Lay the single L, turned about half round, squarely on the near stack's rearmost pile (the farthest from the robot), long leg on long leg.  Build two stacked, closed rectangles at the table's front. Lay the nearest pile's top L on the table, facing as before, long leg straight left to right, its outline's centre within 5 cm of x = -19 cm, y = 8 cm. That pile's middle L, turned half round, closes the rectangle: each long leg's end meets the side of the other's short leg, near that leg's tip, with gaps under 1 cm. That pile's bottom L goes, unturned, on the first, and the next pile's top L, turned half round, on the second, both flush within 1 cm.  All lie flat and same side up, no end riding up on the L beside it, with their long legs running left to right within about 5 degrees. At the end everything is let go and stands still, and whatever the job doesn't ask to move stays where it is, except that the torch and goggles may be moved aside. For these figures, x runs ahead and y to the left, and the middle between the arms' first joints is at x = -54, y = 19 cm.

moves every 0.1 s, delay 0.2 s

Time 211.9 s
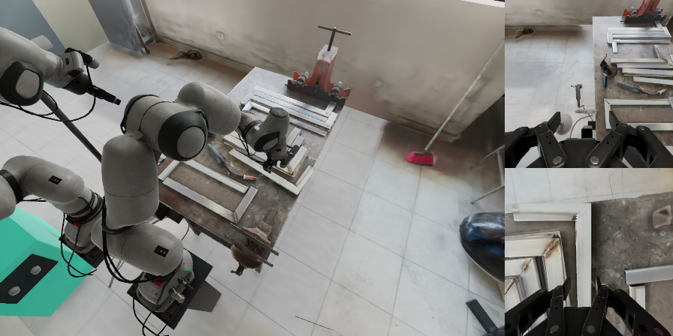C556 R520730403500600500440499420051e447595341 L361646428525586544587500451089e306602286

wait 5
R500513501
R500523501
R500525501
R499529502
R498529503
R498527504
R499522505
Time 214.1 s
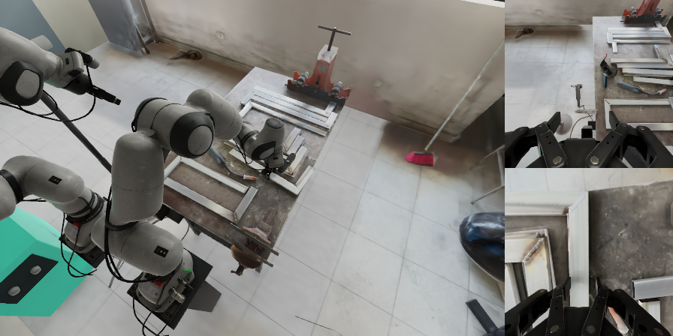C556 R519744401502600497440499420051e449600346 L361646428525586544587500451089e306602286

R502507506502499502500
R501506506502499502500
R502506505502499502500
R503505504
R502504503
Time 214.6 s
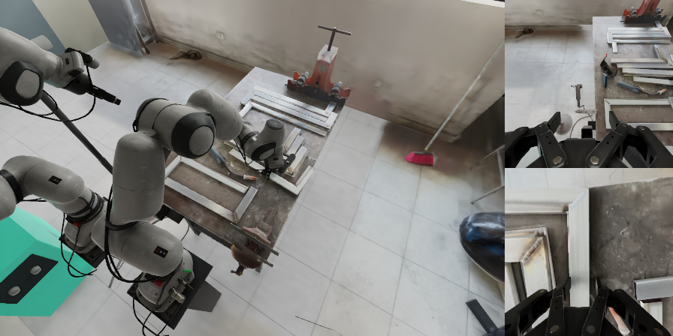C556 R519745402501600499440500420051e450601347 L361646428525586544587500451089e306602286

R501503501
hold
hold
R499497501
R500497500
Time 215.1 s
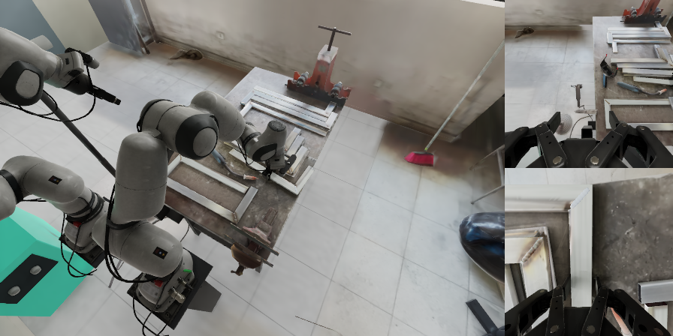C556 R520746403500600500441500420051e451602347 L361646428525586544587500451089e306602286

R499498499
R499498499
R499498498
R499498498
R499498498
R499498498500500500479
R499498498500500500479
R499498498500500500482
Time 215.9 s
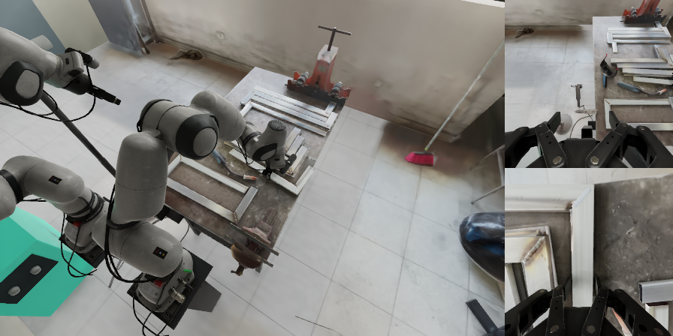C556 R520746403500600500441500419049e451602347 L361646428525586544587500451089e306602286

R498498498500500500490
R498498498500500500490
R498498498500500500490
R498498498
R498498498
R498498498
R499498499
R499494499
R499489500
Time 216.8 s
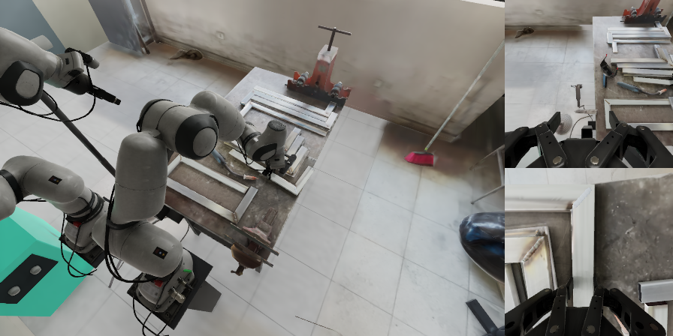C556 R520746403500600500441500420039e451602347 L361646428525586544587500451089e306602286

R498477500
R496464500
R488454509
R481449518
R470460510499499500490
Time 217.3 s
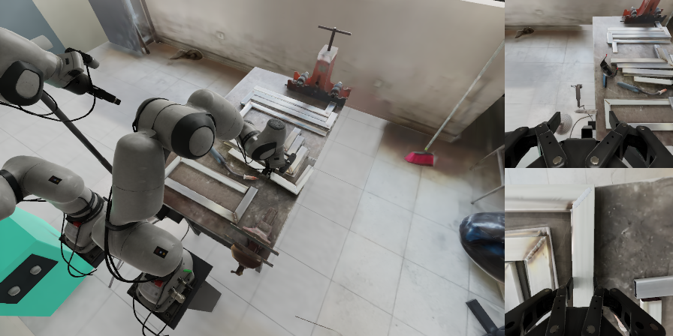C556 R519742403500600501441500419039e449599345 L361646428525586544587500451089e306602286

R462473498
R459486485
R459494475498500499490
R462496473
R463495472500499497490
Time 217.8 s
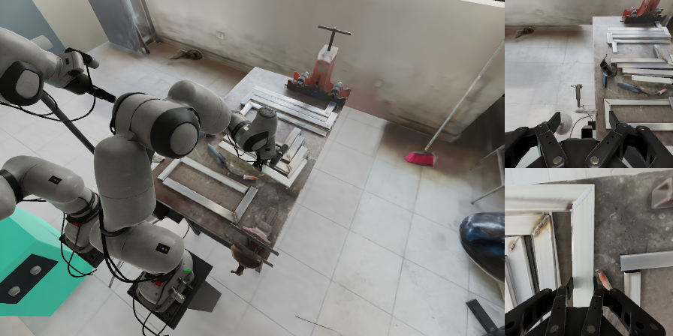C556 R507731405498600500443499418039e442591339 L361646428525586544587500451089e306602286

R475493481
R474491482
R473491482501500497490
R469492480501500497490
R478492486501500497490
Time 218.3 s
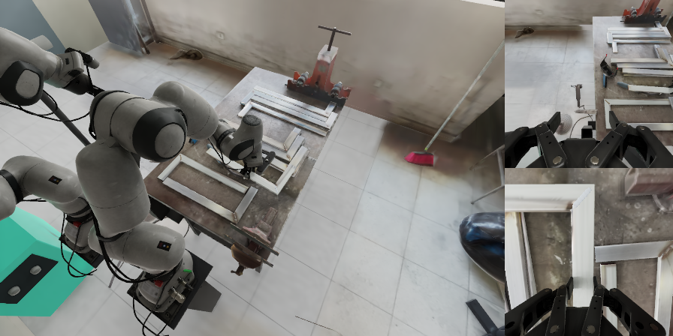C556 R493733395498600499444498417039e437586333 L361646428525586544587500451089e306602286

R476491485502500497490
R475491485502500497490
R470491482502500497490
R478491488502500497490
R475490488502500497490
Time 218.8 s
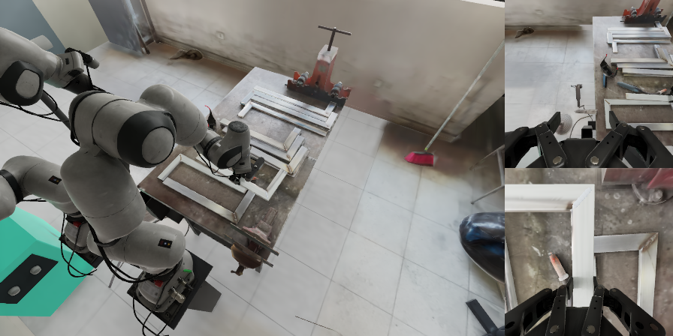C556 R479734386498600498446497416039e433581325 L361646428525586544587500451089e306602286

R474490487503500497490
R470491485503500498490
R478490490503500498490
R476490490503500498490
R475489491503499498490
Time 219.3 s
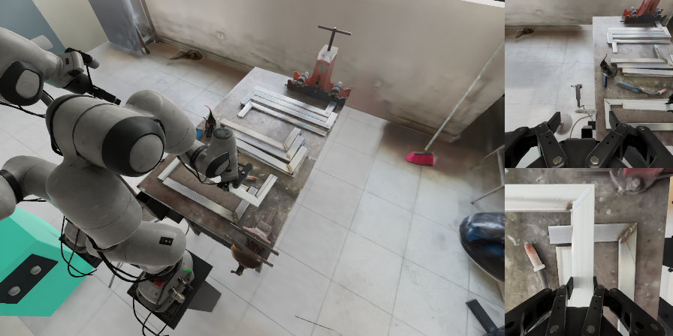C556 R467734378498600497447496415039e430578318 L361646428525586544587500451089e306602286

R472489491503499497490
R478489496504500498490
R480489498504500498490
R484489501504500498490
R486489503504500498490
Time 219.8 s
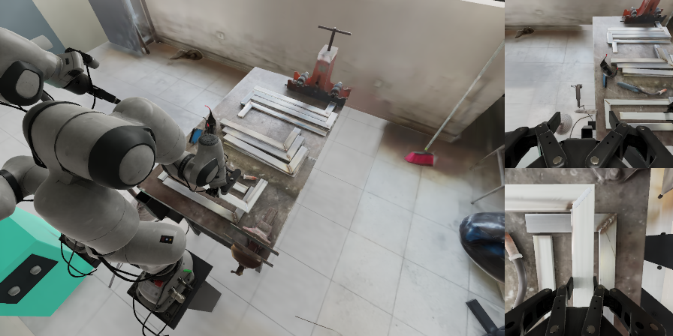C556 R456734371498600497449496414039e428575310 L361646428525586544587500451089e306602286

R488490504504500498490
R491490506504500498490
R496490509503501497490
R497491510503501497490
R498491511503501497490
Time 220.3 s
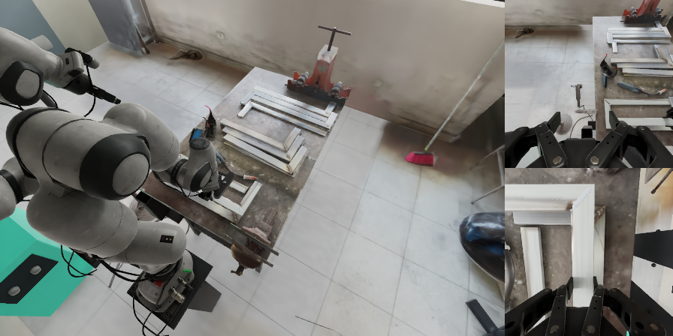C556 R451734367498600497451496413039e427574306 L361646428525586544587500451089e306602286

R498491510503501498490
R497491509504501498490
R498491510504501498490
R500491511504501498490
R502491512503501498490
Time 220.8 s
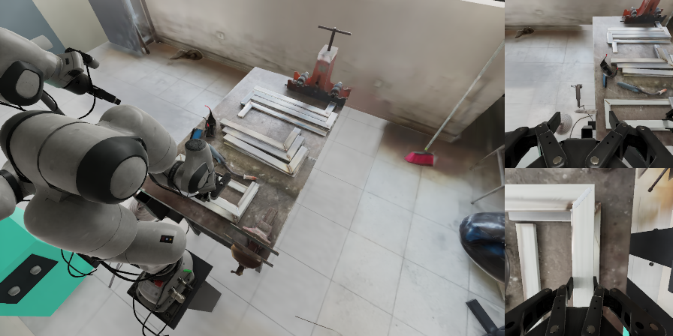C556 R448733366498600497451496413039e427574304 L361646428525586544587500451089e306602286

R504491514503501498490
R504492514503501497490
R505492514503501497490
R505493513503501498490
R505494509
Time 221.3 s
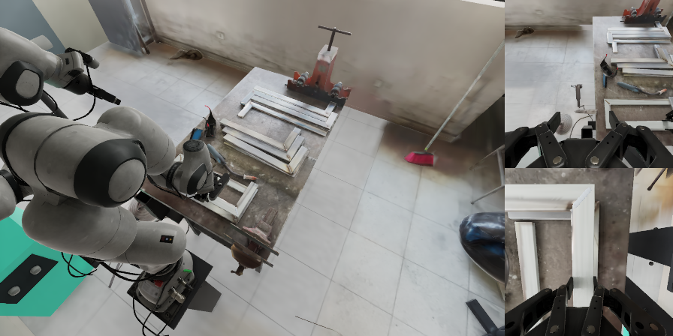C556 R447733366499600498451498413039e427574302 L361646428525586544587500451089e306602286

R505497506
R505499503
R503501501
R502501499
R501502499
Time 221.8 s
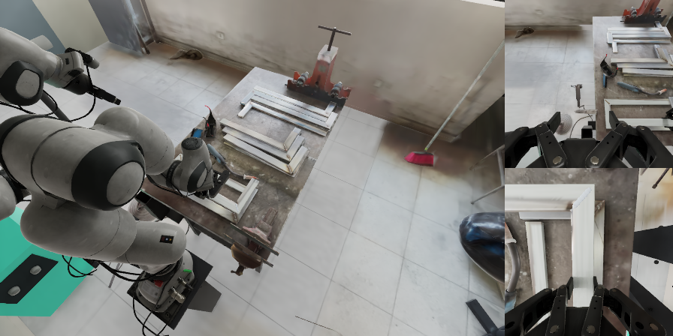C556 R448731369500600501450501413039e427574301 L361646428525586544587500451089e306602286

R500502499
R500502499
R500502499
R500502499
R500502499
R500502499
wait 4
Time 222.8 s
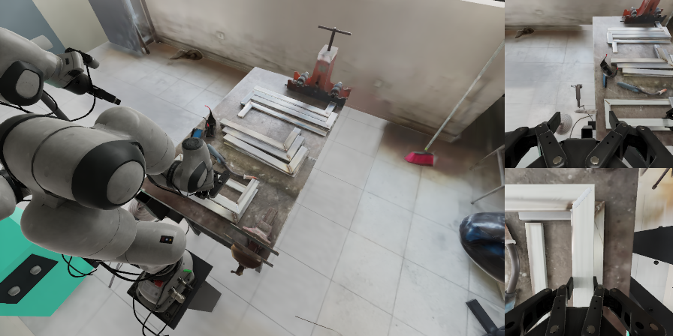C556 R448731369500600500450500413039e427574302 L361646428525586544587500451089e306602286

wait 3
R497508494
R494515489
R494515489
R492518487
R491518488
R490517489
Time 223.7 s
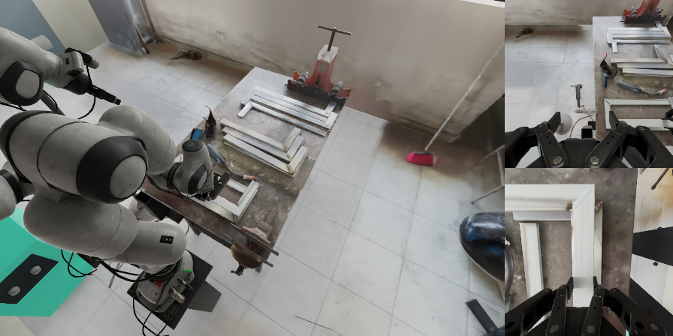C556 R448734367500600499451499413039e427574305 L361646428525586544587500451089e306602286

R491516491
R493514493
R495511495
R497510496
R497510496
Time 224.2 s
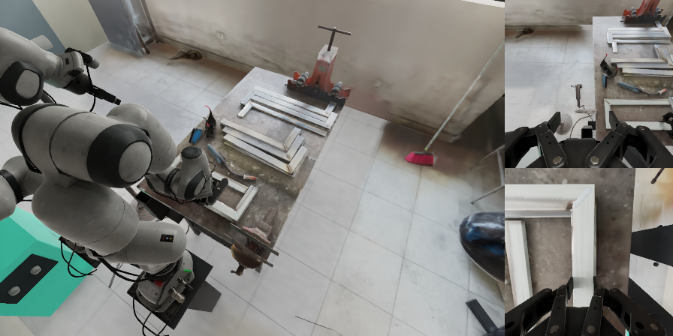C556 R445740364500600499450499413039e426575312 L361646428525586544587500451089e306602286

R498508497
R499506497
R500504498
R501501499
hold
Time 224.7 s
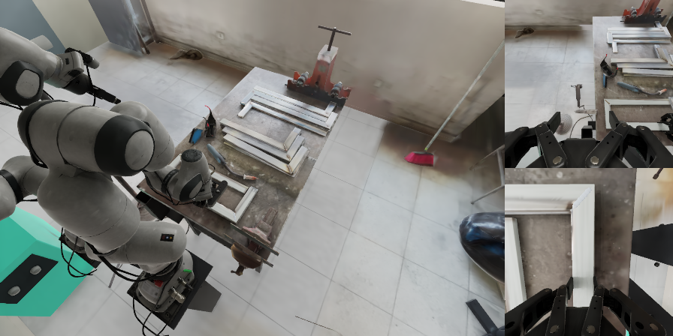C556 R444742363499600499450499413039e425577316 L361646428525586544587500451089e306602286

R502501500
R501502499
R500504498
R499505497
R500504498
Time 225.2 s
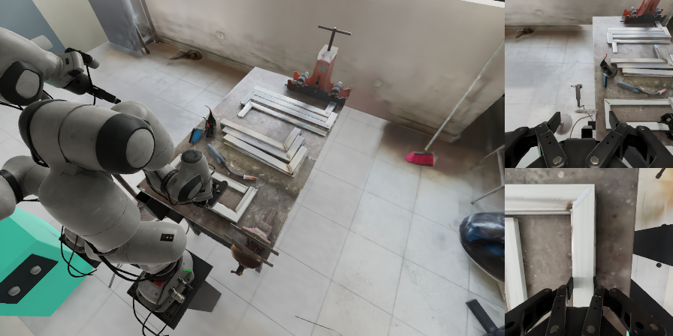C556 R445743364500600500450500413039e425577317 L361646428525586544587500451089e306602286

R502502498
R503501497
R503501497
R503501497
R503501497
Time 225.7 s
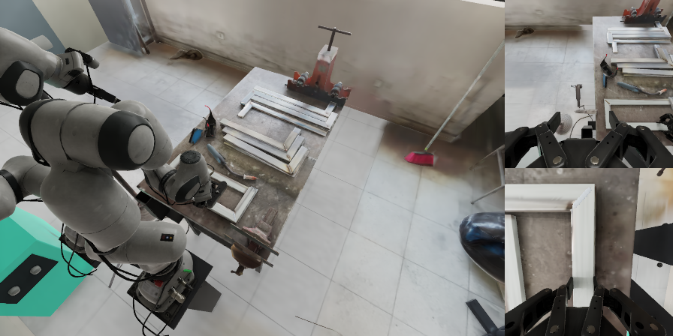C556 R444743364500600500451500413039e425577318 L361646428525586544587500451089e306602286

R503501497
R502501497
R501501498
R500501498
R499501498
R499501498
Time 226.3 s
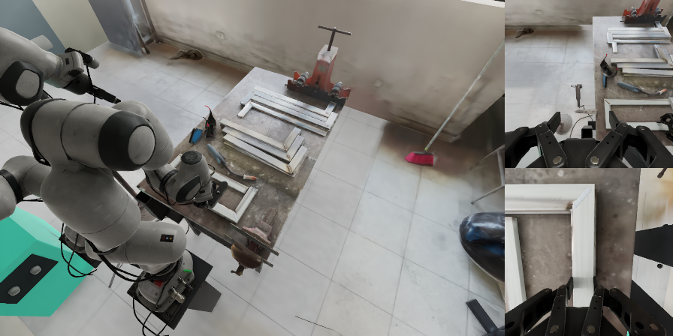C556 R445743364500600501451500413039e425577318 L361646428525586544587500451089e306602286

R499501498
R499501498
R499501498
R499501498
R499501498
R499501498
R499501498499500500515
R499501498499500500515
R499501498499500500515
R500500501500500500507
R500498504
R500498505
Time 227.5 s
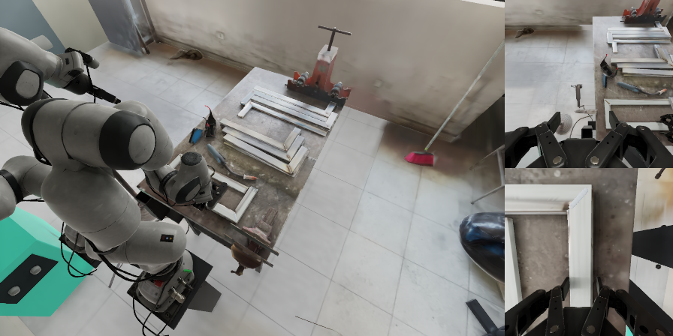C556 R445744362500600499451499413054e425577319 L361646428525586544587500451089e306602286

R500498504
R500498504
R500498504
R500498503
R499498503
R501485503
R503472504
R513468511e511489451
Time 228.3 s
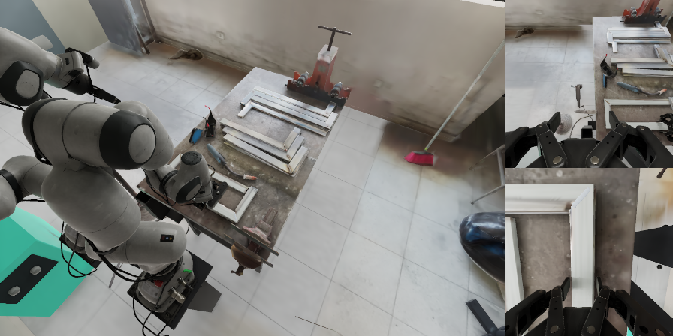C556 R445744363501600500451501413054e425577317 L361646428525586544587500451089e306602286

R521466517
R528469524
R523478519
R525485520
R528489521
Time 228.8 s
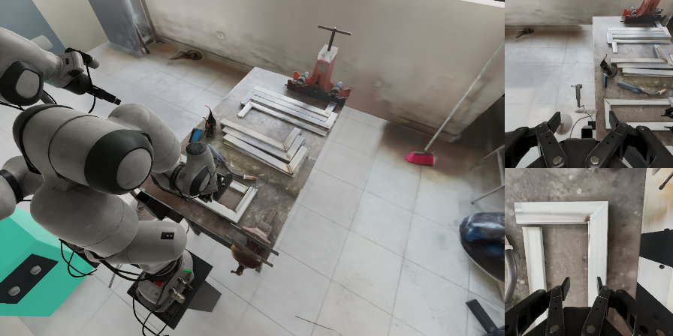C556 R453734371501600502450502414054e428575308 L361646428525586544587500451089e306602286

R532490525
R528494521497500501500
R529498524497500501500
R531501526497500501500
R534503530497500501500
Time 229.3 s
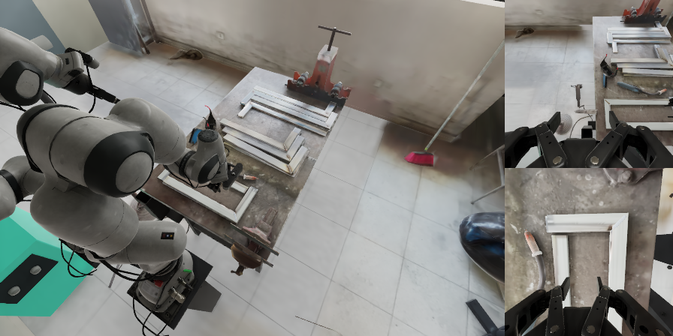C556 R463729379501600503449503414054e429575310 L361646428525586544587500451089e306602286

R530504524496500501500
R531506525496500501500
R532506527496501501500
R535506531497501502500
R529506526497501502500
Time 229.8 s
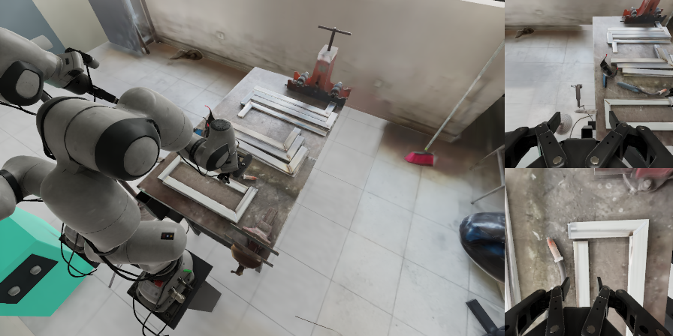C556 R472727389502600502447503415054e429578318 L361646428525586544587500451089e306602286

R529507528497500502500
R528507530497500502500
R530507534498500503500
R524507529498500503500
R525508530498500503500
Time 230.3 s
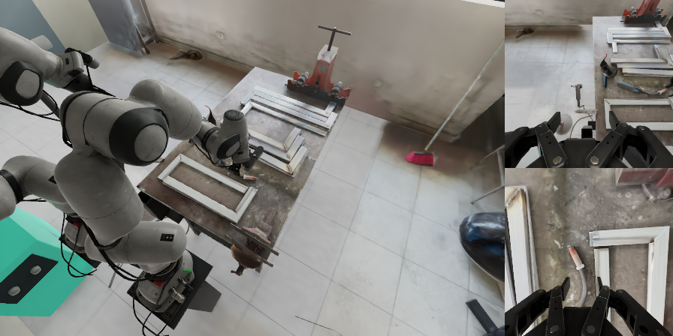C556 R484726399503600501445503416054e430581327 L361646428525586544587500451089e306602286

R526508532498500503500
R529507536498500504500
R523508530499499504500
R525508532499499504500
R525509533499499504500
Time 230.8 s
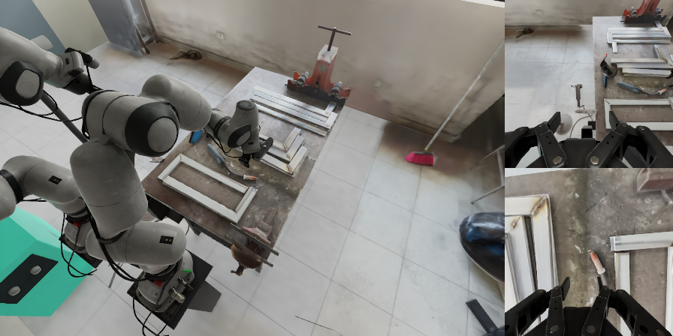C556 R497724410503600501443503418054e433587337 L361646428525586544587500451089e306602286

R527508536499499504500
R521509531499499504500
R519510528499499504500
R515511525499499504500
R513510524499499505500
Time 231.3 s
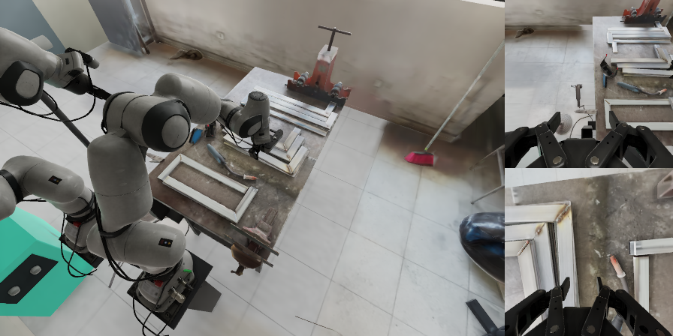C556 R506723419504600501443503418054e437593343 L361646428525586544587500451089e306602286

R511510521499499505500
R508510519500498505500
R504511514500498505500
R501511512500498505500
R500511511500498505500
